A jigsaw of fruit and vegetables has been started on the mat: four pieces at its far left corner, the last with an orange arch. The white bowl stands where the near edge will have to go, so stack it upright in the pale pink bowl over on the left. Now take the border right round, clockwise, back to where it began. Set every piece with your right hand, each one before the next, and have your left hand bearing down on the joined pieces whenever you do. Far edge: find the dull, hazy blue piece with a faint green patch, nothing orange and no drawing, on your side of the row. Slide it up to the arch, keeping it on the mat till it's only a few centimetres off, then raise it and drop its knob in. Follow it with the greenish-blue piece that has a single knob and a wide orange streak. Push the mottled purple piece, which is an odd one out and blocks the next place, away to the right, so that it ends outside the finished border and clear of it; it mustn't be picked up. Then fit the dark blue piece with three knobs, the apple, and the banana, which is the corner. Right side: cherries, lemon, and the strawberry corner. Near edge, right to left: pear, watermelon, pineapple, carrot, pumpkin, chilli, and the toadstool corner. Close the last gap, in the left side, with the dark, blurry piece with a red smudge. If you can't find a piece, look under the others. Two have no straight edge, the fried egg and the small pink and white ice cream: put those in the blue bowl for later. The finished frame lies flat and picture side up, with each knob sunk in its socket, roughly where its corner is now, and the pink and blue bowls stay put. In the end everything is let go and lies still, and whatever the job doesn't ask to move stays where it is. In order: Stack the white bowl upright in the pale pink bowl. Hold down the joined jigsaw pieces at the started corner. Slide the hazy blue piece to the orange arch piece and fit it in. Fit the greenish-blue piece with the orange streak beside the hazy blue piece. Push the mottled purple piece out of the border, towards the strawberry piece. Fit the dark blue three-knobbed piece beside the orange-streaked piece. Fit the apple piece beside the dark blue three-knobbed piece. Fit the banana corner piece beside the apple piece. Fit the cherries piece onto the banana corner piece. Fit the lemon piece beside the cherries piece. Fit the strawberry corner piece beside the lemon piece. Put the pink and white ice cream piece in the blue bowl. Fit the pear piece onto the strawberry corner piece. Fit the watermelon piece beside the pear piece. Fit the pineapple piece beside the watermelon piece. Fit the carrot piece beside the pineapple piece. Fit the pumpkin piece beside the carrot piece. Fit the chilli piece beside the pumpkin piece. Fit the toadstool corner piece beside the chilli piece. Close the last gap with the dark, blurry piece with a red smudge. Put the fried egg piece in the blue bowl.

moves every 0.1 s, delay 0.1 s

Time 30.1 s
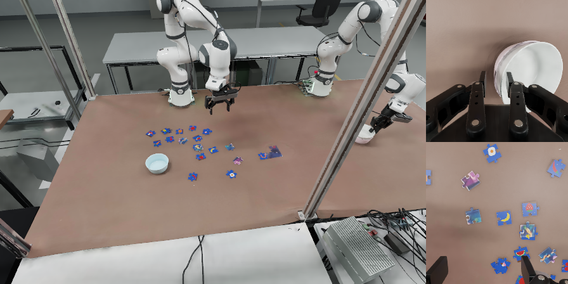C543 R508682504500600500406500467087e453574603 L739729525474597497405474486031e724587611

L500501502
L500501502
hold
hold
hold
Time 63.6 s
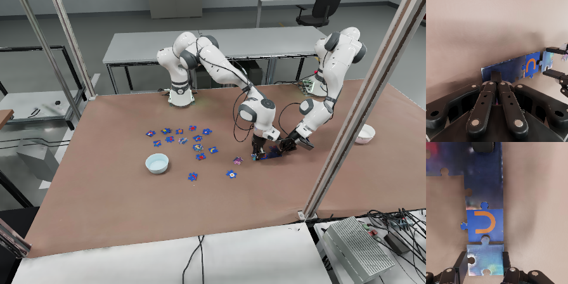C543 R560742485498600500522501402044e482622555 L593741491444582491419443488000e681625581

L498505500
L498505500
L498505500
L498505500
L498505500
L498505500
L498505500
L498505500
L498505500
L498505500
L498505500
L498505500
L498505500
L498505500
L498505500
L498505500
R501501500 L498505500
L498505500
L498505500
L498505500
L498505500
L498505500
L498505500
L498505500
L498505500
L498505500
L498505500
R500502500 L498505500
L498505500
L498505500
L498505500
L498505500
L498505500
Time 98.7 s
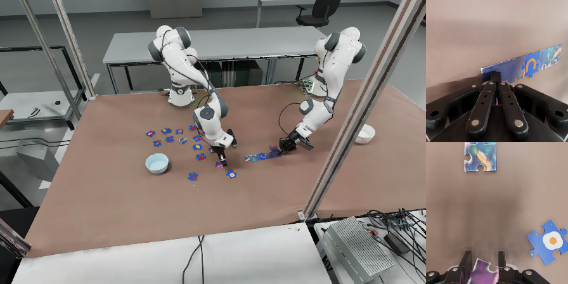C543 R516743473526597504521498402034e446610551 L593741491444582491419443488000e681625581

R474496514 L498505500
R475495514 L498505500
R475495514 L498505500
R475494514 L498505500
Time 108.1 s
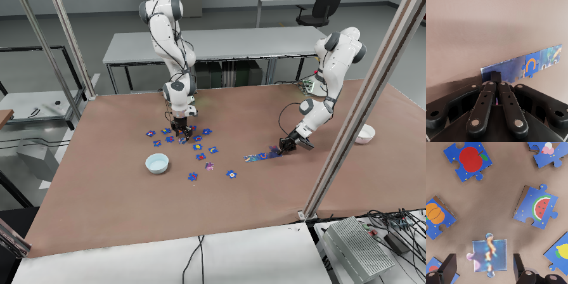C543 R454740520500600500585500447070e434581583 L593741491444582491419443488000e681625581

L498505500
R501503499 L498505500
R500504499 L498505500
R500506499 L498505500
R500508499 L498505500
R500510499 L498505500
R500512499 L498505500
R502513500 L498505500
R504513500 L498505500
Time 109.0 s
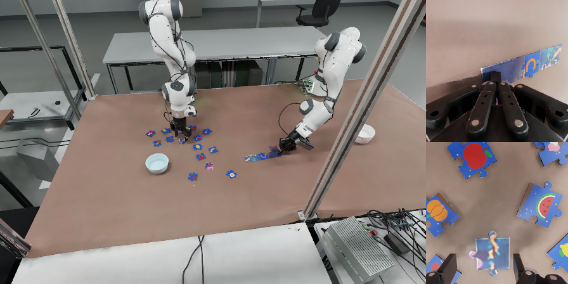C543 R452741520499600499586500448070e434581583 L593741491444582491419443488000e681625581

R506511499 L498505500
R506510499 L498505500
R506509498 L498505500
R505508498 L498505500
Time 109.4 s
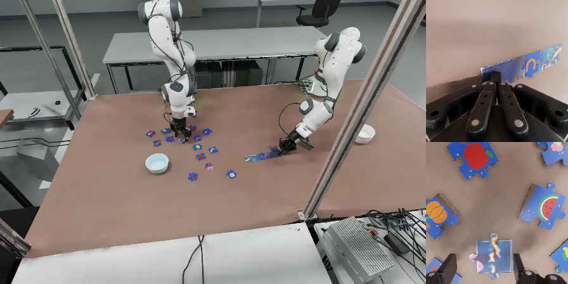C543 R452742520500600499586500448070e433581582 L593741491444582491419443488000e681625581

R505508497 L498505500
R504507497 L498505500
R503505496 L498505500
R501503496 L498505500
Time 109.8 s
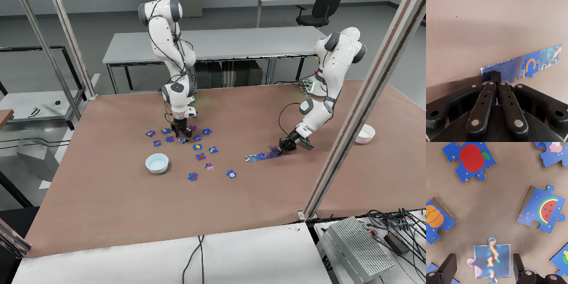C543 R454743521500600500585500447070e434582580 L593741491444582491419443488000e681625581

R500501496 L498505500
R499500498 L498505500
L498505500
L498505500
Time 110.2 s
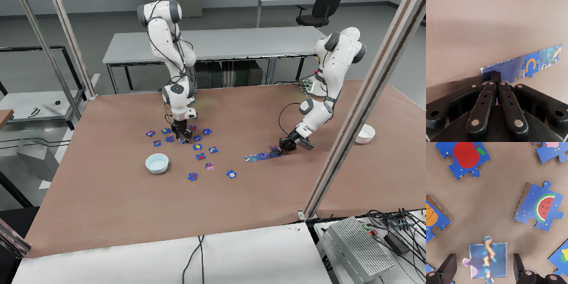C543 R454744520501600500585500447070e433583579 L593741491444582491419443488000e681625581

L498505500
L498505500
L498505500
L498505500
L498505500
L498505500
L498505500
L498505500
L498505500
L498505500
L498505500
L498505500
L498505500
L498505500
L498505500
R499497501 L498505500
R499495501 L498505500
R500495501 L498505500
R500496501 L498505500
R500497501 L498505500
R500499502 L498505500
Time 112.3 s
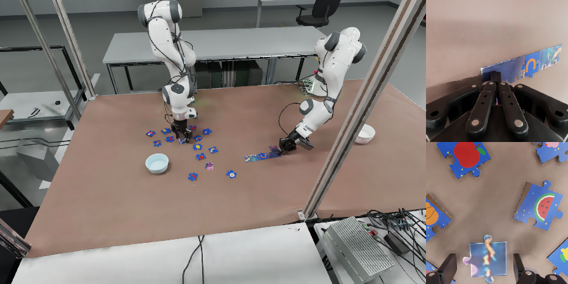C543 R454744519500600500585500447070e433583579 L593741491444582491419443488000e681625581

L498505500
R500500502 L498505500
L498505500
L498505500
L498505500
L498505500
L498505500
L498505500
L498505500
L498505500
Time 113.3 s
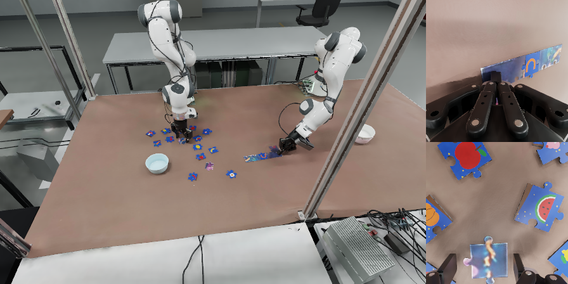C543 R454744520500600500585500447070e433583579 L593741491444582491419443488000e681625581

L498505500
L498505500
L498505500
L498505500
L498505500
R501501500 L498505500
L498505500
R500501499501500499492 L498505500
R500501499500500499492 L498505500
R500501499500500499489 L498505500
L498505500
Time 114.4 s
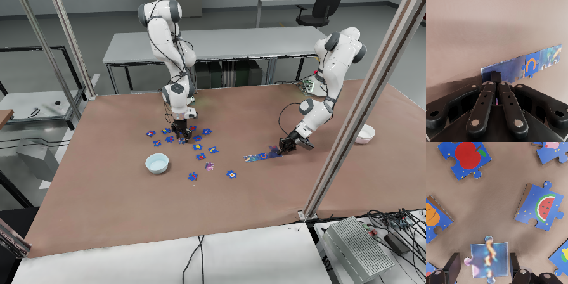C543 R454744520500600500585500447062e433583580 L593741491444582491419443488000e681625581

R501501500500500500493 L498505500
L498505500
R501501500500500500493 L498505500
L498505500
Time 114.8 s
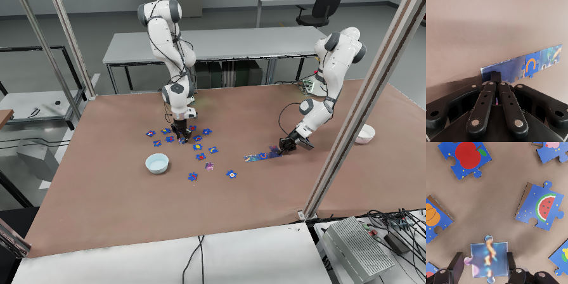C543 R454744520500600500584500446055e433583580 L593741491444582491419443488000e681625581

R501501500500500500488 L498505500
R501502500501500500489 L498505500
R501502500501500500489 L498505500
L498505500
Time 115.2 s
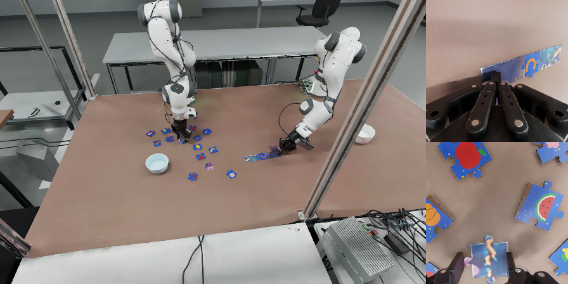C543 R454744520500600500584500446054e433583580 L593741491444582491419443488000e681625581

L498505500
L498505500
L498505500
L498505500
L498505500
L498505500
R507491497500501500490 L498505500
R512481494500502500490 L498505500
R524478488500505500490 L498505500
R530477482500507502490 L498505500
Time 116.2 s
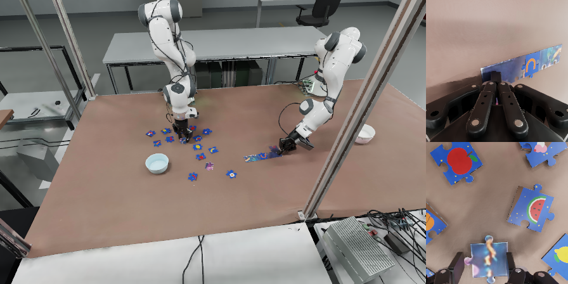C543 R457742520502600501583499444054e434582580 L593741491444582491419443488000e681625581

R533479478500510502490 L498505500
R524485481500508502490 L498505500
R527490480500509502490 L498505500
R530494479500511502490 L498505500
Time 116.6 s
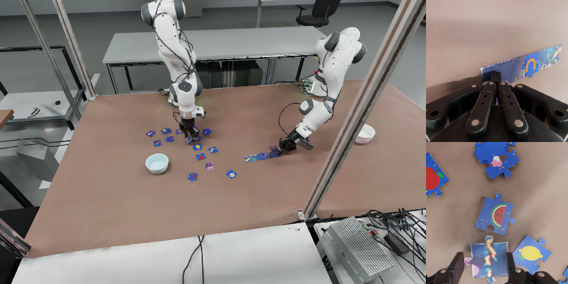C543 R467738516502600501579499439054e438581581 L593741491444582491419443488000e681625581

R537497476500513501490 L498505500
R530499479500510501490 L498505500
R532502477500510500490 L498505500
R532504475501512500490 L498505500
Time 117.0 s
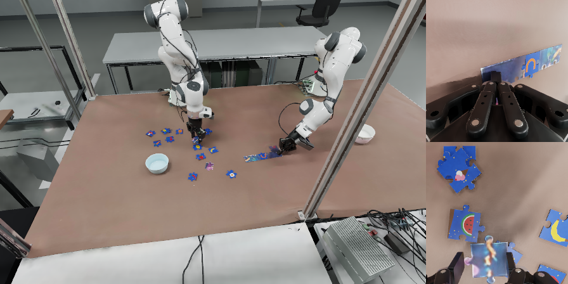C543 R477735512501600500572499431054e442582579 L593741491444582491419443488000e681625581

R537505472501513501490 L498505500
R529505475501510501490 L498505500
R531505474500510501490 L498505500
R532505473500511501490 L498505500
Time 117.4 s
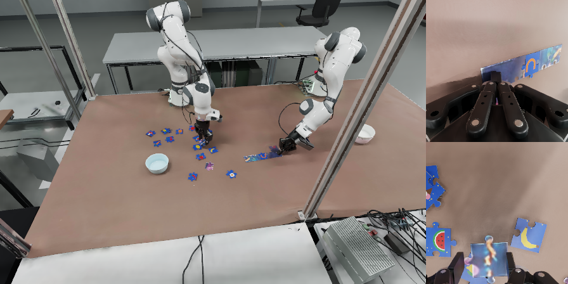C543 R488735507501600500565499424054e445585575 L593741491444582491419443488000e681625581

R536505471500513501490 L498505500
R527505475500510501490 L498505500
R529505474500510501490 L498505500
R530505472500511502490 L498505500
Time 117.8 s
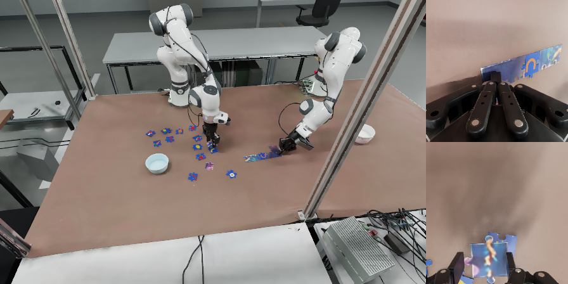C543 R499735503502600500557499418054e448588571 L593741491444582491419443488000e681625581

R535505469500513502490 L498505500
R528505473500510502490 L498505500
R530506473500510501490 L499505500
R531506472500511501490 L498505500
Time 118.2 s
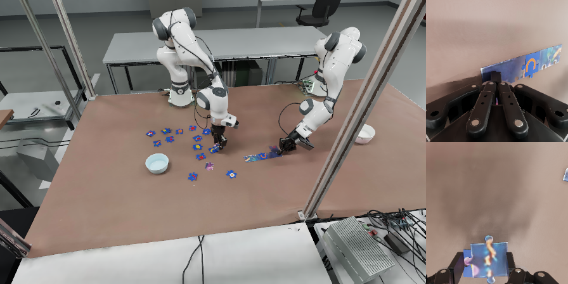C543 R509735498502600500549500413054e453592567 L593741491444582491419443488000e681625581

R535505469500513501490 L498505500
R527505473500511502490 L498505500
R530507472500511502490 L498505500
R532508472500512502490 L499505500
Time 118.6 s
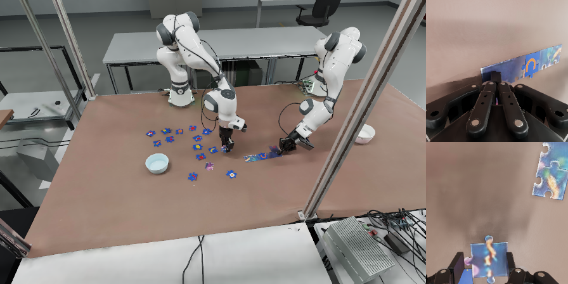C543 R518735494502600500541500409054e456596563 L593741491444582491419443488000e681625581

R533509470500513501490 L498505500
R526509474500511501490 L498505500
R522511476500510501490 L498505500
R517511477500509501490 L499505500
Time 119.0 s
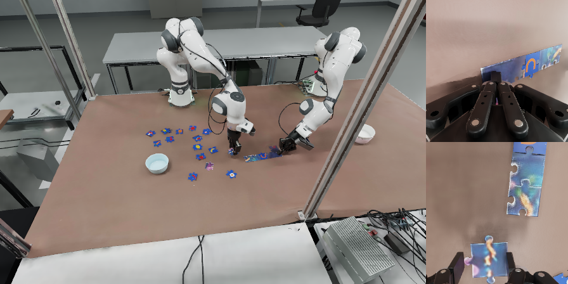C543 R529736489501600500532500405054e462601560 L593741491444582491419443488000e681625581

R515511478500508501490 L498505500
R513510480500508501490 L499505500
R511509482500507501490 L499505500
R506508484500506502490 L498505500
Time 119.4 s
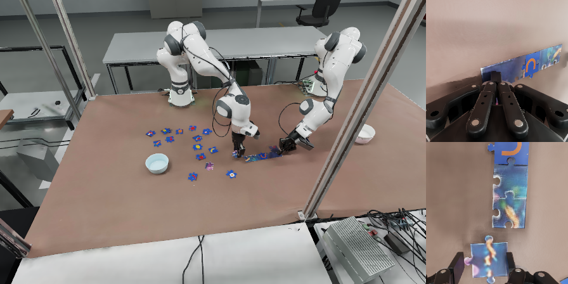C543 R534738486502600500527499404054e465605558 L593741491444582491419443488000e681625581

R504507485500505502490 L498505500
R504507485500505502490 L499505500
R505507485500506501490 L499505500
R505507485500506501490 L499505500
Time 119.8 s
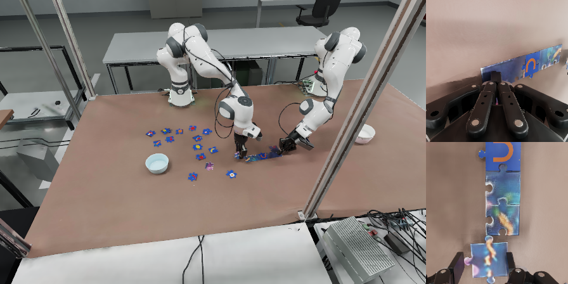C543 R537739485501600500525500403054e467608556 L593741491444582491419443488000e681625581

R504507485500505501490 L499505500
R501506487500505502490 L498505500
R499506488500504502490 L499505500
R497505489500504502490 L499505500
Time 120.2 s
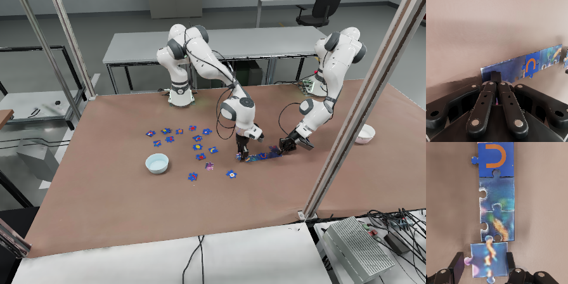C543 R539740484502600500523500403054e468610556 L593741491444582491419443488000e681625581

R497504489500503501490 L498505500
R496504489500503501490 L498505500
R496504489500503501490 L498505500
R497504491500503501490 L498505500
